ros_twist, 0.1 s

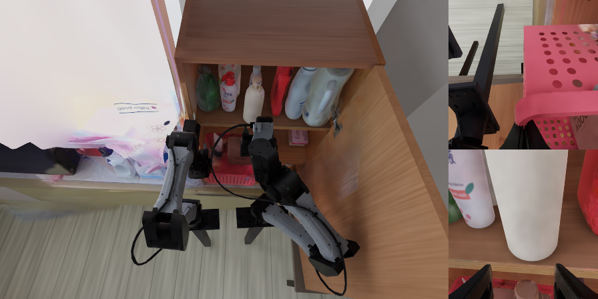R 210 -91 322, 96 6 -27, 4 -100 -8, 46. L 141 67 147, -1 -31 -95, 99 -10 2, 3. Camera -196 11 972, 46 -1 -89, -5 -100 -1

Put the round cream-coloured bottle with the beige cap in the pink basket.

right_twist: {linear: {x: 0.010, y: -0.002, z: 0.084}, angular: {x: -0.01, y: -0.09, z: -0.05}}
right_gripper: {position: 0.046}
left_twist: {linear: {x: -0.003, y: -0.005, z: -0.001}, angular: {x: 0.00, y: 0.00, z: 0.00}}
left_gripper: {position: 0.000}
